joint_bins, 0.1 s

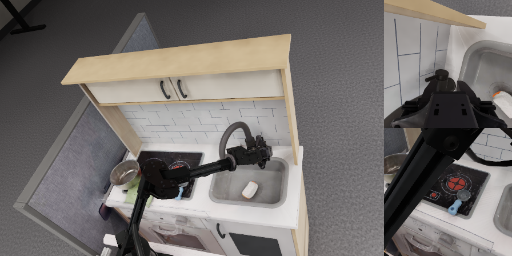R joints -47 40 -15 47 49 5, 394 -292 140, 65 9 -75, -74 -16 -66, 29. Camera -185 -508 952, 57 42 -70, 28 -91 -31

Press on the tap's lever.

131 130 124 130 123 137 137
